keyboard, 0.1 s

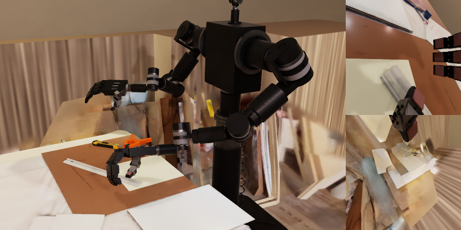R -397 743 2201, -62 64 -46, -56 5 83, 117, tips -38 84 166, 68 210 227, 64 238 202, 63 257 170. L -215 838 1473, -78 59 19, 30 8 95, 76, tips -25 -97 158, -10 -174 183, -16 -199 160, -17 -215 129. Base. Camera 878, 0 34 94, 100 0 0

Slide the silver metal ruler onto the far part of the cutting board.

L> d21 r1 s9 e4 x1
